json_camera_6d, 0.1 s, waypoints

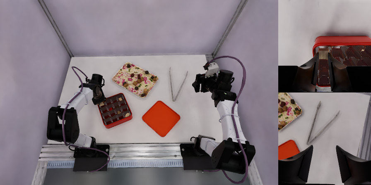R 340 -55 887, -22 -46 86, 96 -24 12, 61. L -246 60 999, -12 18 98, 92 -35 17, 24. Camera 966, -2 -50 -87
{"right": {"position": [0.340, -0.055, 0.887], "rotation": [-0.150, -0.856, -0.495, 0.963, -0.239, 0.122], "gripper": 0.061}, "left": {"position": [-0.246, 0.060, 0.999], "rotation": [-0.372, -0.920, 0.121, 0.921, -0.350, 0.172], "gripper": 0.024}}

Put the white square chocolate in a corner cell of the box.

{"right": {"position": [0.340, -0.055, 0.887], "rotation": [-0.149, -0.858, -0.491, 0.965, -0.235, 0.117], "gripper": 0.060}, "left": {"position": [-0.244, 0.067, 1.009], "rotation": [-0.372, -0.915, 0.157, 0.921, -0.342, 0.185], "gripper": 0.014}}
